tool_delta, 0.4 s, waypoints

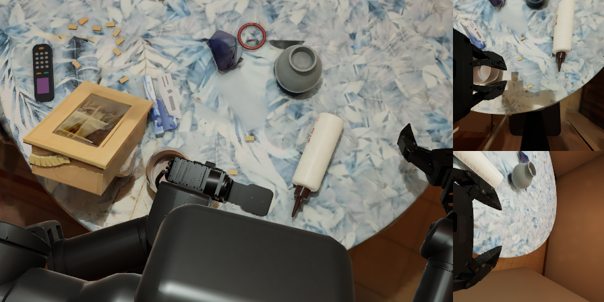R 424 1061 256, -1 60 80, 100 1 1, 95. L -37 1081 102, 5 100 -1, -31 1 -95, 31. Camera 1170, 0 98 18, 100 0 0

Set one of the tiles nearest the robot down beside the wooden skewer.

L509520527499495511499
